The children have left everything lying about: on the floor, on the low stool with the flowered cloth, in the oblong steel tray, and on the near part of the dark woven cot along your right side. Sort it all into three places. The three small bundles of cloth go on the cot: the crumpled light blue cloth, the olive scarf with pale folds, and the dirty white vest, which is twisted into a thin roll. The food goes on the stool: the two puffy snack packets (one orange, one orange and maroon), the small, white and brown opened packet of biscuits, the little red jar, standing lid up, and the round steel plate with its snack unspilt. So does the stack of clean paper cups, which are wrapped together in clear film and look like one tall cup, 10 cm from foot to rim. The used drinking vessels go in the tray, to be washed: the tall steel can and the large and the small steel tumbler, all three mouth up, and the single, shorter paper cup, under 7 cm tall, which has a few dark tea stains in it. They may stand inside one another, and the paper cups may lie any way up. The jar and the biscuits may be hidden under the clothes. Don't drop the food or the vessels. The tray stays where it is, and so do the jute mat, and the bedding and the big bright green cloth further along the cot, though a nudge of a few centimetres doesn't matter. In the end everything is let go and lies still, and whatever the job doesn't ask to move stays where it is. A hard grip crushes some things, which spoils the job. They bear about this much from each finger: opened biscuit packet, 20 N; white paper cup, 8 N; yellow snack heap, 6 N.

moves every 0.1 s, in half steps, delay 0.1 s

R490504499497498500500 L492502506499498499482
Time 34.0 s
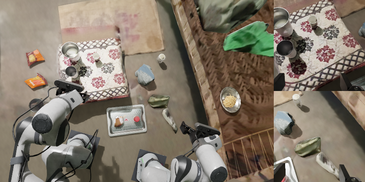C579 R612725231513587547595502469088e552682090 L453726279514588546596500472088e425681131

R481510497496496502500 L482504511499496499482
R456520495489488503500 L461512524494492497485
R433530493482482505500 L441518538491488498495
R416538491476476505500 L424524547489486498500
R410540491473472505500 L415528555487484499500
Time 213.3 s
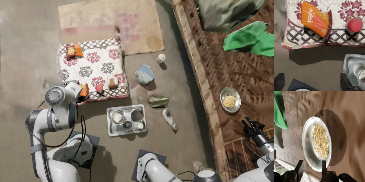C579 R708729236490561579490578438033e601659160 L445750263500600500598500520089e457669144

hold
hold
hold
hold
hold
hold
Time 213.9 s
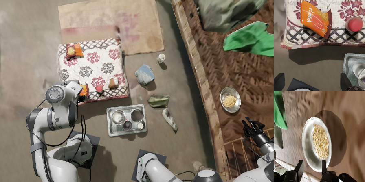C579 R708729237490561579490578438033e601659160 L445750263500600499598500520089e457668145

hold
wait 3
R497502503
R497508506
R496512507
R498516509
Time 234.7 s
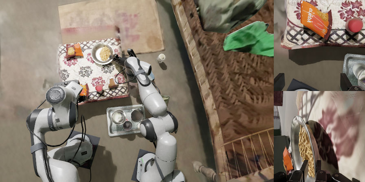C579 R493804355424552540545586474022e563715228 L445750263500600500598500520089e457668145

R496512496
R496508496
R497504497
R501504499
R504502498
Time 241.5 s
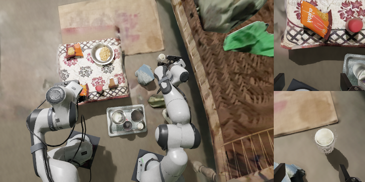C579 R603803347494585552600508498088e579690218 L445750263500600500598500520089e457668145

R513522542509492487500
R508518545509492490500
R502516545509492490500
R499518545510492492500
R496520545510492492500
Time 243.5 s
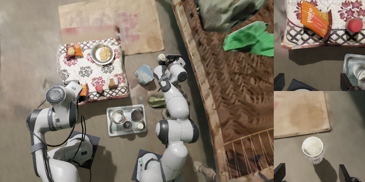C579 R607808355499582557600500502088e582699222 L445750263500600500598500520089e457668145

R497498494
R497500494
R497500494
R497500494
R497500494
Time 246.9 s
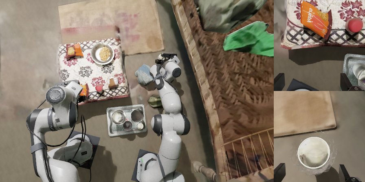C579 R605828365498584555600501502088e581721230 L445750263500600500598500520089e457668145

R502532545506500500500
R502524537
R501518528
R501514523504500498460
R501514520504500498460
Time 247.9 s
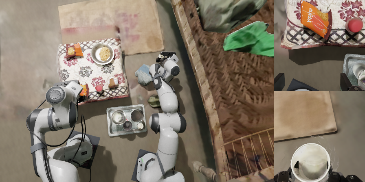C579 R605832370499583556600500502051e581731231 L445750263500600500598500520089e457668145

R500502506503500500460
R501502501500500500460
hold
R501502496
R501502496
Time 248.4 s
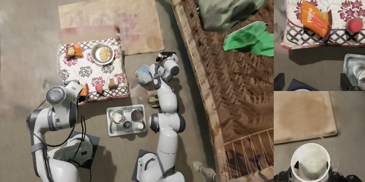C579 R605832371499582557600500502051e581733231 L445750263500600500598500520089e457668145

R501502496
R501494496
R501486496
R501466496
R501448496
R501424496
R498404493
R495410487
R492424482
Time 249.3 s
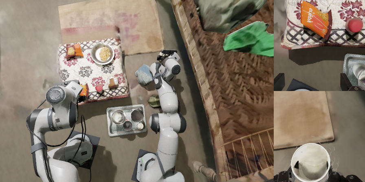C579 R606822373499581558600499502051e581729231 L445750263500600500598500520089e457668145

R493448478
R492468476
R493480478
R493482478
R493480480
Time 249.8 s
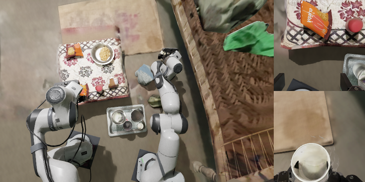C579 R606820373499582558600500502051e580724230 L445750263500600500598500520089e457668145

R494476483
R495478485
R496486483
R499500483
R501510484
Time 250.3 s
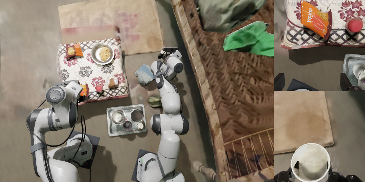C579 R605815372499582557600500502051e580721230 L445750263500600500598500520089e457668145

R501514490
R500510497
R500504503
R499500507
R500498508
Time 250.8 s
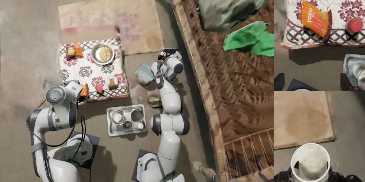C579 R605817370499583556600500502051e580719229 L445750263500600500598500520089e457668145

R500498508
R500498508
R500498508
R500498508
R500498508
R500502506
R500504503
R500506503
R500506503
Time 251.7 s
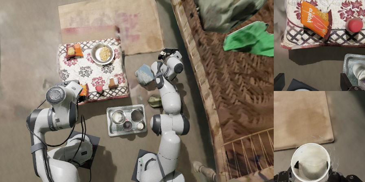C579 R605817370499583556600500502050e580720230 L445750263500600500598500520089e457668145

R500506503
R500504503
hold
hold
hold
hold
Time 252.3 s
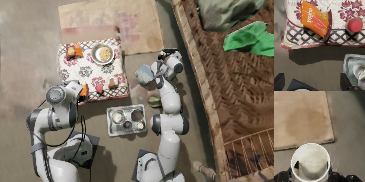C579 R605817371499583556600500502050e579720230 L445750263500600500598500520089e457668145

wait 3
R497490497
R493482496
R473464491500496500490
R451448485500494500490
R428438478500490500490
R415436466499488501490
R410438456497486500490
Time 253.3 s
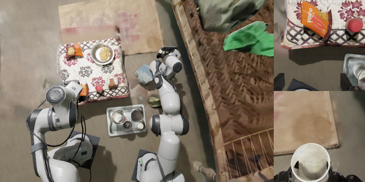C579 R595809372496581558600501506050e577715229 L445750263500600500598500520089e457668145

R414442449496484499490
R415444444496484499490
R418446441497484497490
R418448439497482497490
R416448437497482497490
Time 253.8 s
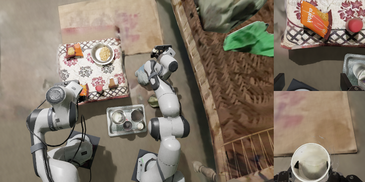C579 R580800369490581557599501516050e573704225 L445750263500600500598500520089e457668145

R418450436497482497490
R418450436497482497490
R418452436497482497490
R418454433497482497490
R418456433497480497490
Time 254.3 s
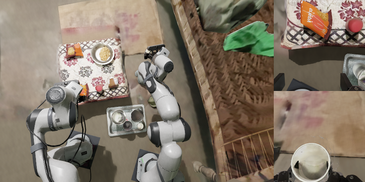C579 R563793364484581556596501526050e570695221 L445750263500600500598500520089e457668145

R419458431497480497490
R419460431498480496490
R418464430498480496490
R418466430498480496490
R418470430498480496490
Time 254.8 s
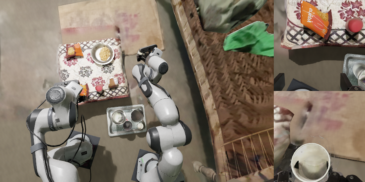C579 R547787357477582553593501538050e567689217 L445750263500600500598500520089e457668145

R419472431498480496490
R419474431498480496490
R419476431498480496490
R419478431498480496490
R419480431500480497490
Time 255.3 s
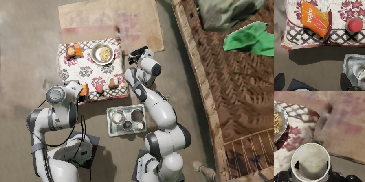C579 R530784350471582550588501548050e563684213 L445750263500600500598500520089e457668145

R419480434500480497490
R421482436500482497490
R422484437500482497490
R422486437498482496490
R421488438500482494490
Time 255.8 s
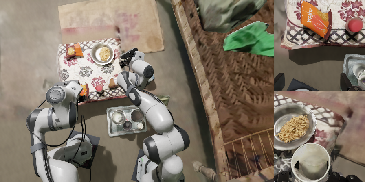C579 R514782344466582547582502557050e561682211 L445750263500600500598500520089e457668145

R421490438501482496490
R419490437500482497490
R421492438500484497490
R424492441500484497490
R422494443501486496490
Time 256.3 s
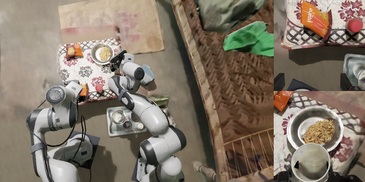C579 R497782337461582543576502565050e556681209 L445750263500600500598500520089e457668145

R424496444500486497490
R422502445500488497490
R427506450500490497490
R450508460500494497490
R472524472
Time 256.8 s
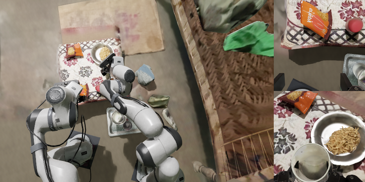C579 R481782330458582539569501572050e552682209 L445750263500600500598500520089e457668145

R492536482
R501544487
R504538490
R501532490
R501524490
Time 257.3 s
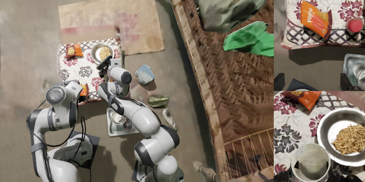C579 R480789328459583539570501572050e551684210 L445750263500600500598500520089e457668145

R500520492
R500518492
R500514492
R501514493
R501514493
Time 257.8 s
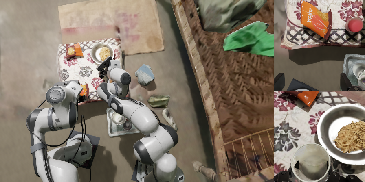C579 R479792328459583539570501571050e550685211 L445750263500600500598500520089e457668145

R503512494
R503508494
R503504494
R503502494503496500522
R503500494503496500522
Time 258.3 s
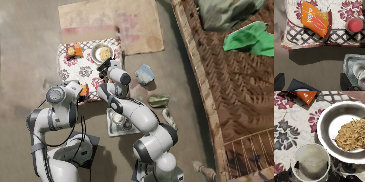C579 R479793328459582539570501571050e550686212 L445750263500600500598500520089e457668145

R503500494503498500522
R504502493501498499516
R502502491500500500506
R501502493
R503500494
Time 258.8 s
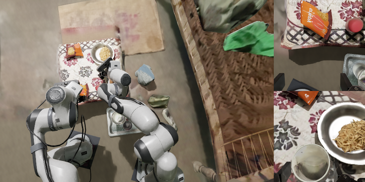C579 R479794328459582540569500572073e551686212 L445750263500600500598500520089e457668145

R503498497
R503496497
R501496499
R501496499
R500496497
R500496497
R500496497
R500496497
hold
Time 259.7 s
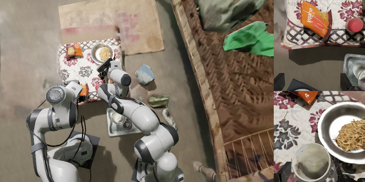C579 R480793328459582540569500572073e551686212 L445750263500600500598500520089e457668145

hold
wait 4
R504492496
R508486494
R519464482
R528444472
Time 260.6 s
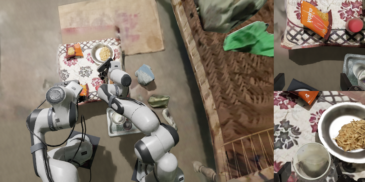C579 R480792327459582540570500572073e552683210 L445750263500600500598500520089e457668145

R541424461499498499492
R552412452497496497492
R569428457493490493493
R582448467490484491500
R592472479487480488500
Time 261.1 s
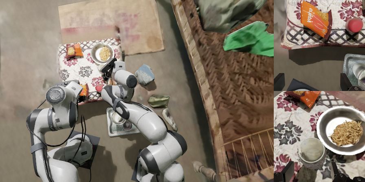C579 R490778322459583538568500574065e557675203 L445750263500600500598500520089e457668145

R594490491488480486500
R592502500488478486500
R589510506488476484500
R587512512489474482500
R586512522489472482500
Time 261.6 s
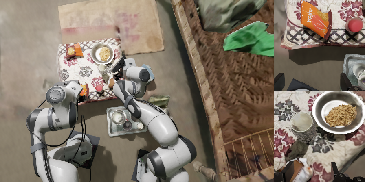C579 R508778320462589525558501582064e564671200 L445750263500600500598500520089e457668145

R586516527491472481500
R586522533491472481500
R585530537492472479500
R584538541492472479500
R584544544492472479500
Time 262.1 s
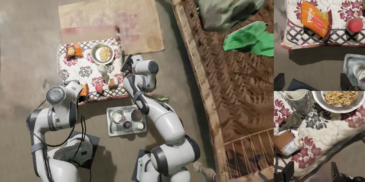C579 R525780320470594514544501590064e568673203 L445750263500600500598500520089e457668145

R583548546492472479500
R584550547493472478500
R584552547493472478500
R584552544493472478500
R584552544495472479500
